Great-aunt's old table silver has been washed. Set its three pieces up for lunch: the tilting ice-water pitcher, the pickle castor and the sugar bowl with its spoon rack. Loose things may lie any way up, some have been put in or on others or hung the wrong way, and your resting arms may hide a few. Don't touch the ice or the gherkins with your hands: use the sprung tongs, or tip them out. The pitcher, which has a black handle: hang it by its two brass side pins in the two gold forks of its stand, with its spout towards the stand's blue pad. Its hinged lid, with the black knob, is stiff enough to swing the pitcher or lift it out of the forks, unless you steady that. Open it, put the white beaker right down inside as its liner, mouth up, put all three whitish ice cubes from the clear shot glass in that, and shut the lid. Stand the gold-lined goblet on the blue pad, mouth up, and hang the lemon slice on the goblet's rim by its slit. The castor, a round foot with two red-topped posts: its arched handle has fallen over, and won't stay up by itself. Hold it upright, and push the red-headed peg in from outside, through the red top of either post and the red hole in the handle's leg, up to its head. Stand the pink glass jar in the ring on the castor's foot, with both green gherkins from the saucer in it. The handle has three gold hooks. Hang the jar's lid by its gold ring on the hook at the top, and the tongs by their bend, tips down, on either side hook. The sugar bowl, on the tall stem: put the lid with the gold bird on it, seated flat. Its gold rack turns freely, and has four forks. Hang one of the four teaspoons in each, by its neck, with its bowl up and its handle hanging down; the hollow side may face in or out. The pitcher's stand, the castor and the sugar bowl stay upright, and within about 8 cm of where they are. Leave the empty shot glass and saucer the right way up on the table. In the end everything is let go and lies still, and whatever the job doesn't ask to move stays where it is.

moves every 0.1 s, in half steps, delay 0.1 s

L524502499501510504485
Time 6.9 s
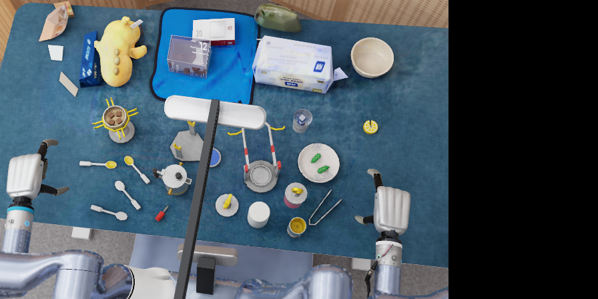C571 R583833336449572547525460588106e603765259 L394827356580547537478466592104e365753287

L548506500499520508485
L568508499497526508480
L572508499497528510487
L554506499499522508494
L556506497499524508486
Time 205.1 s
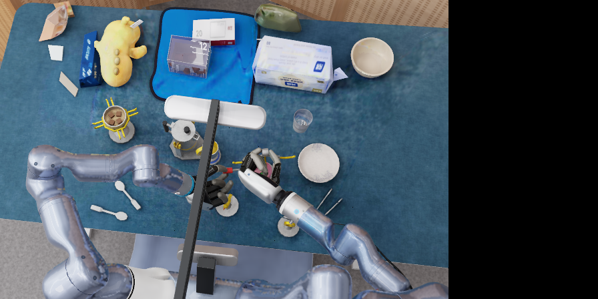C571 R521822362529545584404518524016e596788263 L497851359546522586501597474013e404772339

R502506498
R502506500
R502506500
R502506500
R502506500
R502506500
R502506500
R502506500 L504500499500496500492
R502506500 L510502497500492500492
R502506500 L515502492
R502506500 L515500494
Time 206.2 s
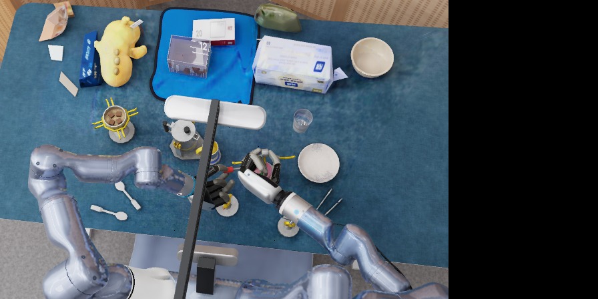C571 R521822362529546584404518523016e596788263 L498851359543522588502597474013e405772339

R502506500 L512500498
R502506500 L512500500
R502506500 L512500502
R502506500 L512500500
R504506499 L508500499
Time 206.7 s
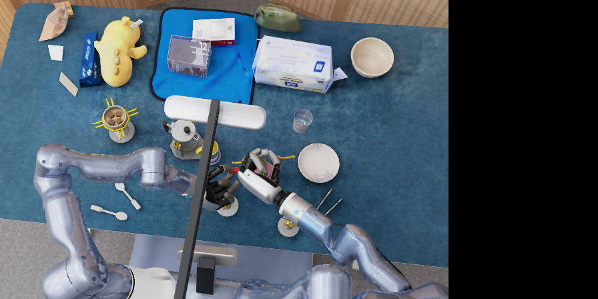C571 R521822362529545584404518523016e596788263 L501851359543522587502597475013e408773340

R504506499
R502506500
R502506500
R504504499
R504504499
R502506500
R502506500
R502504500
R504504499
R504504499
R504504499
R504504501
R502504502 L506500501
R502504502 L512500500
R504504501 L508500501
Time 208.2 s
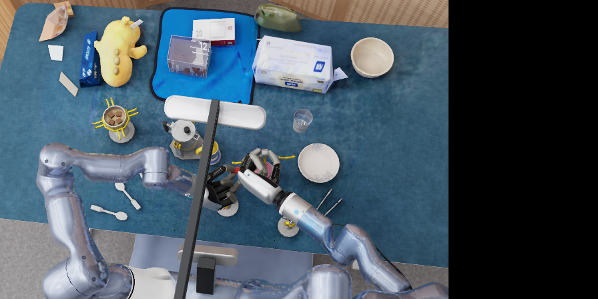C571 R521822362529546584404518523016e596788263 L503851359543522587502597474013e409773341

R504504499 L508500501
R504504499 L510500501
R504504501 L508500501
R504504501 L508500499
R504504499 L510500501
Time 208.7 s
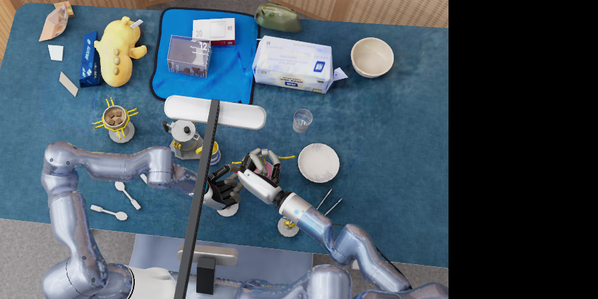C571 R521822362529546584404518523016e596788263 L505851359543522587502597474013e411773341

R504504499 L508500499
R502504502 L504500499
R502504500
R502504500
R502504500
R502504500
R502504500
R502504500
R502504500
R502504500
R502504500
R502504500
R502504500
R502504500498500498514 L504500498500500500514
R502504500498500498509 L504500498500500500510
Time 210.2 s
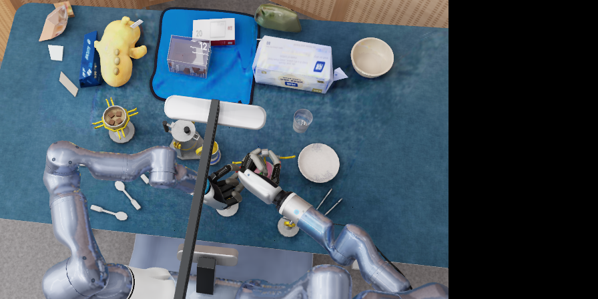C571 R521822362529546584404518523016e596788263 L505851359543522588502597474013e412773342

R502504502500500498507 L502500498500502500506
R502504502
R502504500
R502504500
R502504498498500500514 L498498498500500500518
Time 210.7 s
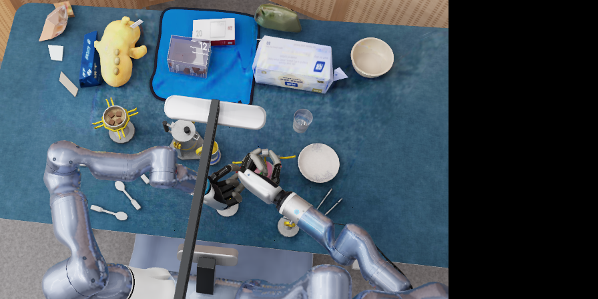C571 R521822362529545584404518523017e596788264 L506851359543523587501597474014e413773342

R499504496498500500514 L496498497500500500518
R500496498502500500510 L494500499500500500511
R496490501502500502505 L494502503
R496488501 L494502503
R496488501 L496502502
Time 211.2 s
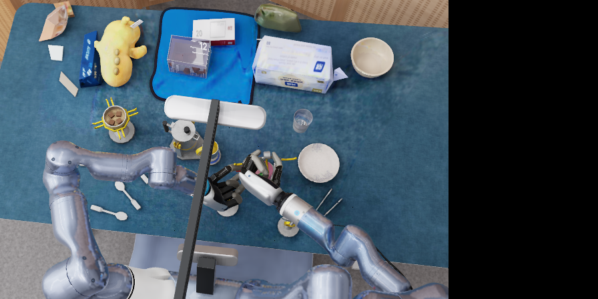C571 R522824361530547583405519524026e596788263 L506850358544522587502597474027e412773342

R496490502 L494502503
R498492502 L496502502
R500494502
R498496500
hold
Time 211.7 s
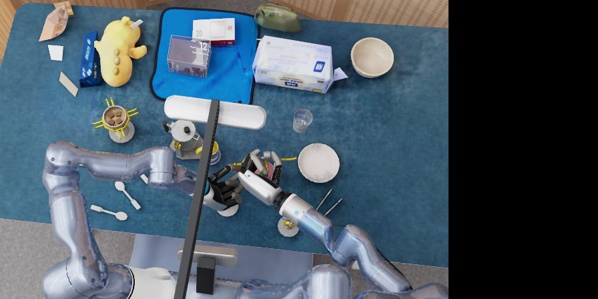C571 R521823361529547583405518523026e596787263 L505851359543523587502597474027e412773342

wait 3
R500472500502500500510 L513492474
R500444500500500500510 L526484448
R519450477497502506515 L499482446
R539470457495504511512 L458486467
R543488456493506511508 L442494487
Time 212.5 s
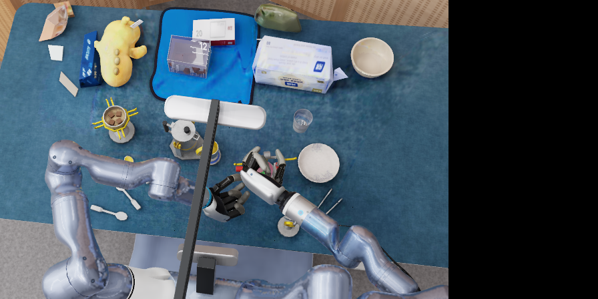C571 R523814358529548583404516524038e598782260 L505848350544523587502596474027e412772341

R539506457496506513500 L445496495
R543526454494508515500 L440498504
R548538452490510513500 L433500509
R528524470493506509500 L460498503
R527532476495508507500 L466498502
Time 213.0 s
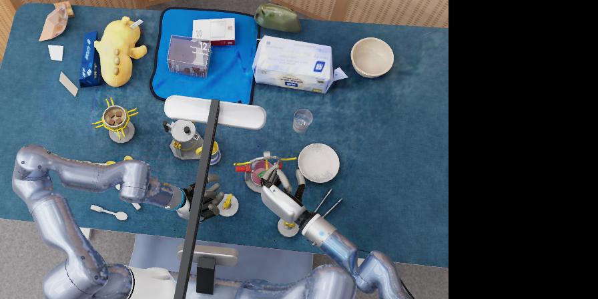C571 R534818348528556578405507530041e596777244 L490848351543523587501597474027e398767337

R535544473491512509500 L460496503
R545558470487516512500 L442500507
R526534483493510507500 L466500502
R524538485493512507500 L470500502
R530550484491516509500 L462496503
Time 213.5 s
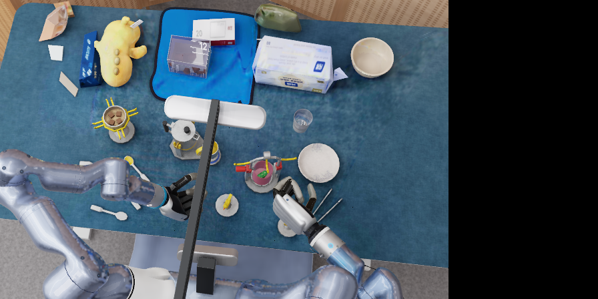C571 R542827342532562572408503538041e592778237 L480848352543522587501597474027e390761333

R534556484489516507500 L456500506
R532554486489518509500 L458500505
R534558484487520512500 L454498506
R523542489489514507500 L465500507
R521536491489514507500 L470498506
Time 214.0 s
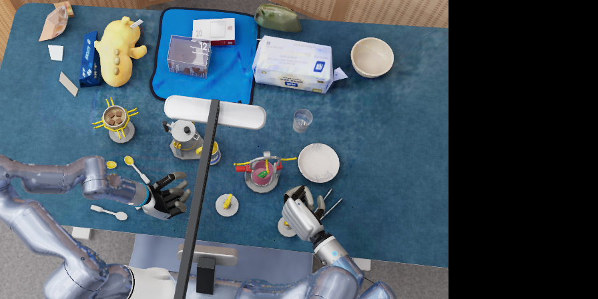C571 R550840339537571560414501552041e587783233 L469848353544523587501597474027e385754328

R527544489487518512500 L466498504
R530554486485518512500 L457502508
R527548489485518512500 L463500507
R523542491487516510500 L469498506
R521540493489514509500 L470500506
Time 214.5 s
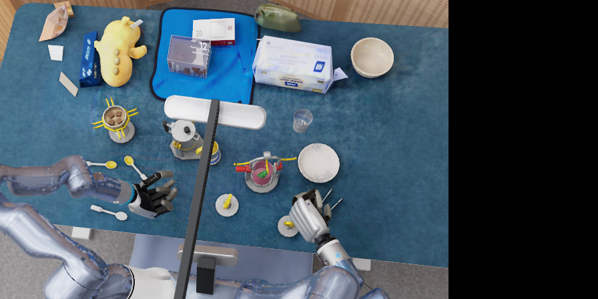C571 R556851337538580547423500563041e584786231 L460848354545522587501597475027e381750324

R517536494491512509500 L475498507
R515532494493510507500 L477498507
R508518497495506505500 L489498505
R508518497496506502500 L491498505
R506520497496506502500 L490496503
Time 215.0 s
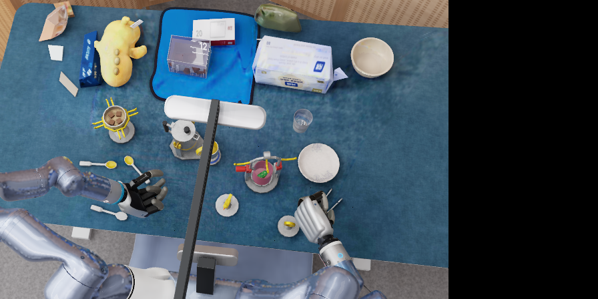C571 R560858336537584539428500569041e582789231 L455848354544523587501597474027e378750320

R506516497496504502500 L488498503
R506514497 L496498502
R504514499498502502500 L501498504
R502516500498504502500 L502498504
R500508500 L502498504
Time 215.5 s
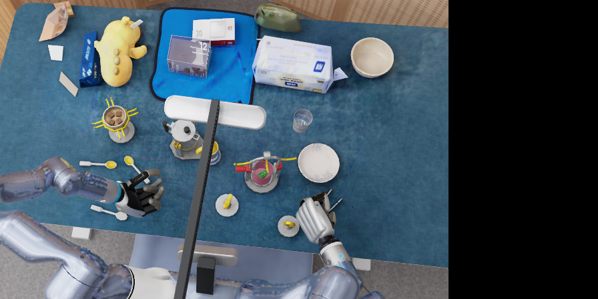C571 R561862335537585536430500572041e581790232 L453848355543523587502596474027e377750319

R502510498e505502505 L502496502
R502512498498502502500
R500514498
R498508500
R498502498
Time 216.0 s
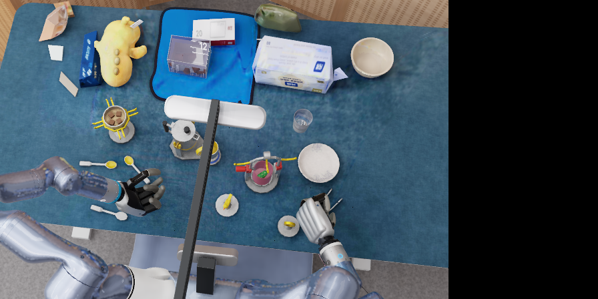C571 R562864335537586535431500573041e581791233 L453848355543523587502597474027e377750319

R498500498
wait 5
R500510502
R502518502
R500520502
R498520502
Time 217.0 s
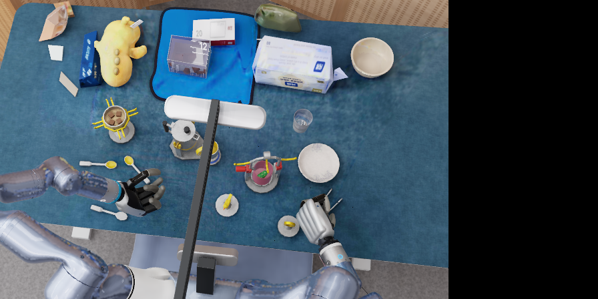C571 R562866335537586534431500573041e581793234 L453847355543523587502597474027e377750319

R496518502
R496516501
R496510501
R498510502
R498512502
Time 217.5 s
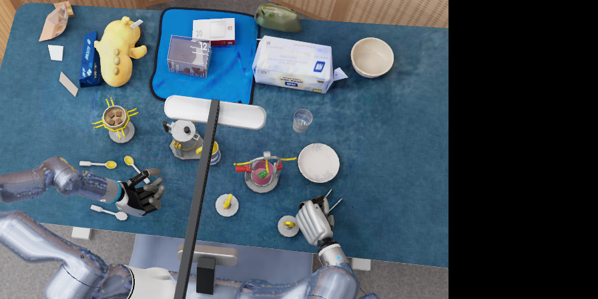C571 R562870335537586534432500573041e580795235 L453847355543523587502597474027e377750319

R498512502
R498506502500498500477
R499502504500498500477
R498502502500498500489
hold
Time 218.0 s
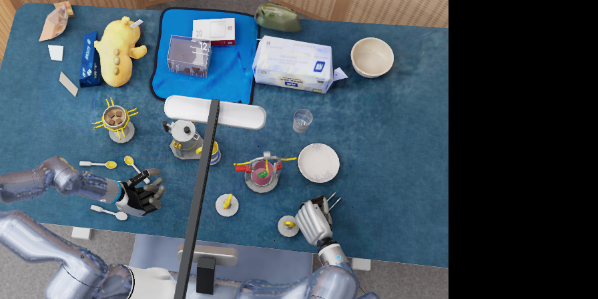C571 R562872335536587534431500572022e580796237 L453847355543523587502597474027e377750319

hold
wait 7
R500480502
R501460504499502504500
R501452524494506517500
R501456542491510527500
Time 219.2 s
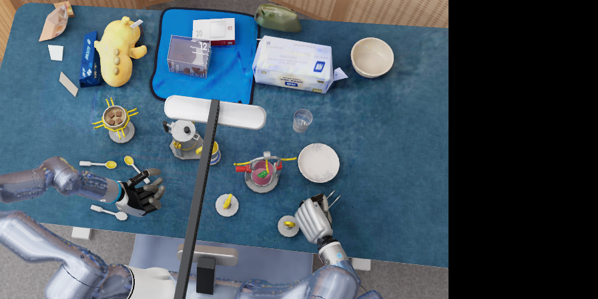C571 R561868336533588533431499573022e582794236 L453847355543523587502597474027e377750319

R499458553492510531500
R498466549490510532500
R499470542488510530500
R497472537488510530500
R496472533488510530500
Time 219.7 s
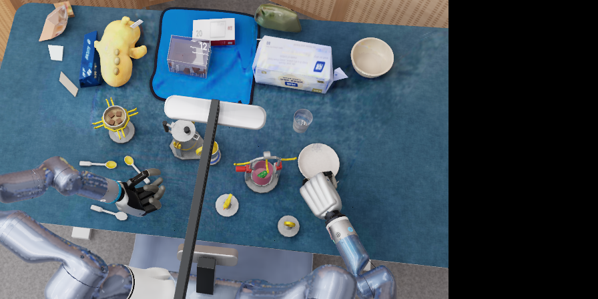C571 R560859347509597522440488579022e589790243 L453847355543523587502597474027e377750319

R494474529486510530500
R493474525486512530500
R493474523486512530500
R492474519484512530500
R492474519483510528500
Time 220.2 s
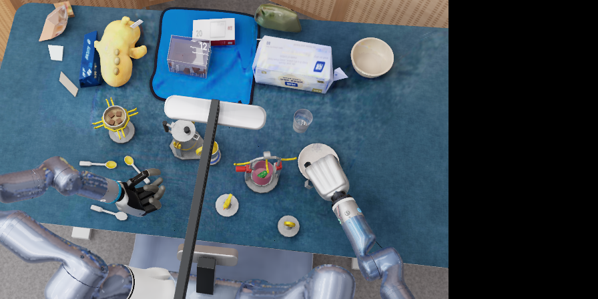C571 R558853354482598509453484587022e594787250 L453847355543523587502597474027e377750319

R492474517485512528500
R494476517485512528500
R492478517484514530500
R494478519485514528500
R492482517485516528500
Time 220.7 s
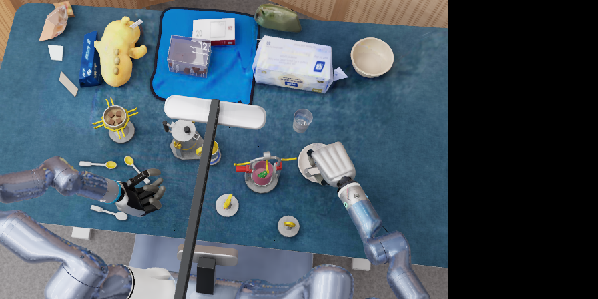C571 R555848358456590498468486594022e597784255 L453847355543523587502597474027e377750319

R492482517485516528500
R492486515485518528500
R494488515485518526500
R491490511487516524500
R491492511488514520500
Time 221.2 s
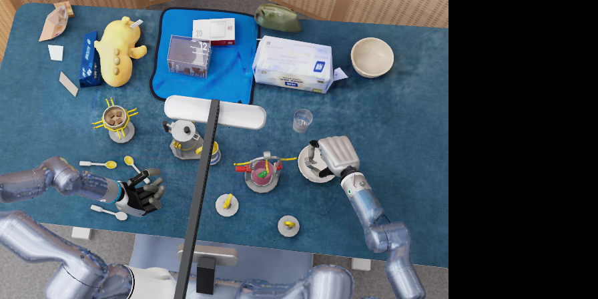C571 R553844361435576495484493599022e594789256 L453847355543523587502597474027e377750319

R493494507492512515500
R492496503497508506500
R490498501
R490498501
hold
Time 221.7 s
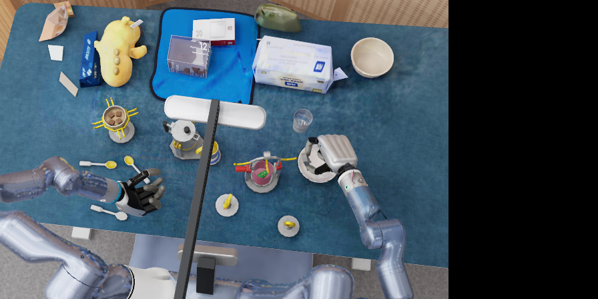C571 R550844363429570496491497600022e589797255 L453847355543523587502597474027e377750319

hold
R504500499
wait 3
R486500500498498502500
R472500500496496502500
R464500499
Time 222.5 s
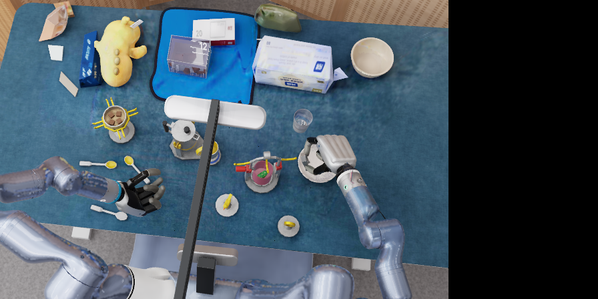C571 R549844362428570495491498600022e588798255 L453847355543523587502597474027e377750319

R466498498
R469500498
R476502499
R486502500
R494506499
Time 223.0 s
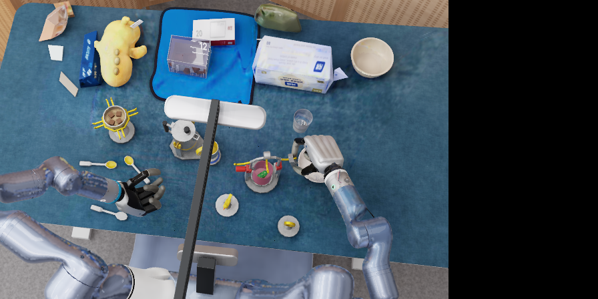C571 R541844362428569494490498599022e583803256 L453847355543523587502597474027e377750319

R500512500
R498512500
R498512498
R498514500
R500512498
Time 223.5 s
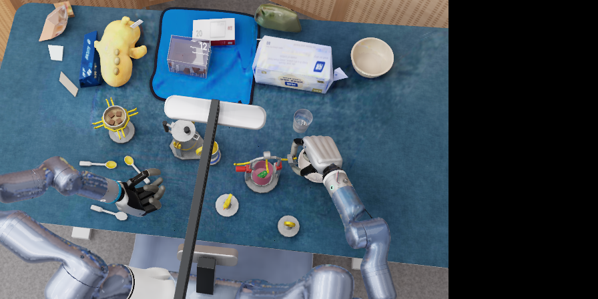C571 R541846362428569494490498600022e582804256 L453847355543523587502597474027e377750319

R498506498500500500513
R498502498500500500513
R496502499500500500507
hold
hold
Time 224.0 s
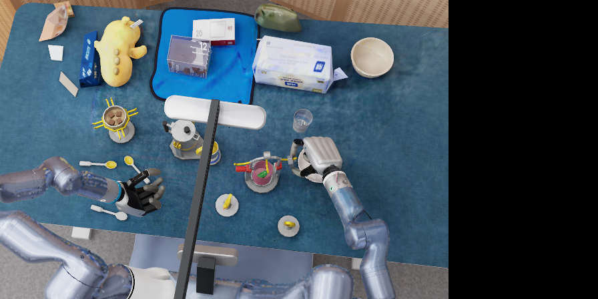C571 R541847362428569495491498600028e582804256 L453847355543523587502597474028e377750319

hold
R500500500498498500519
R502498500500498500519
R502498500500500500511
R500498500500500500505
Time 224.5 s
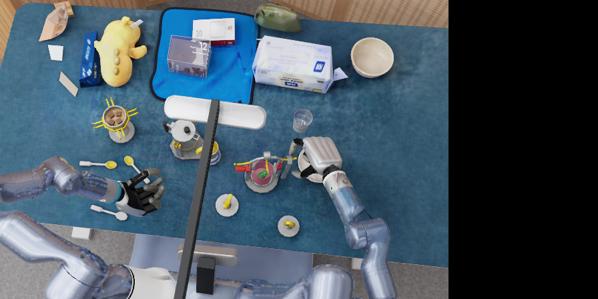C571 R541847362428569494490498599042e582804256 L453847355543523587502597474028e377750319

hold
hold
hold
hold
hold
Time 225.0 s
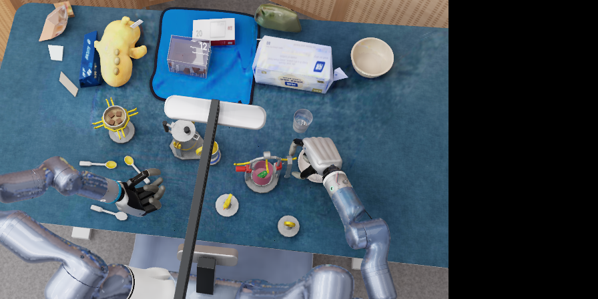C571 R541847362428569494490499599043e583803256 L453847355543523587502597474028e377750319

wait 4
R520480501
R541462503
R547448486509492491500
R536444467516484484500
R516458454518480482500
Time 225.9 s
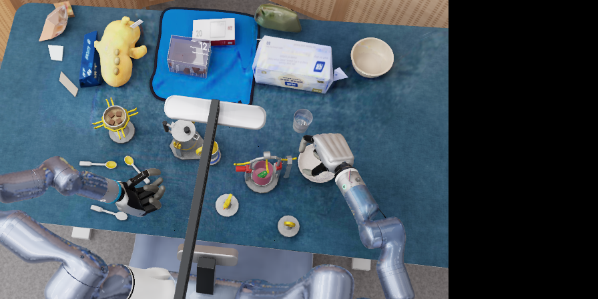C571 R549837360432573494484493598043e592790255 L453847355543523587502597474028e377750319

R502472449520478479500
R493486448520476479500
R494496452520476479500e535390520
R492508455519476477500
R491514459519476477500
